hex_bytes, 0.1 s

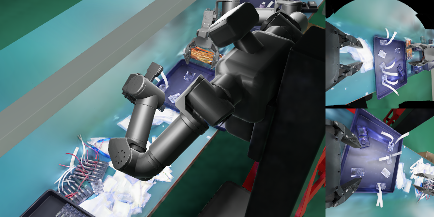R 161 1185 1450, -15 88 -45, -95 0 31, 108. L -27 1165 1193, 30 83 46, 82 3 -58, 55. Camera 1253, 0 70 71, 100 0 0

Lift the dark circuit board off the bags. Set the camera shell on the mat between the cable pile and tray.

80B7B981A8008008000077698057958548137847BA
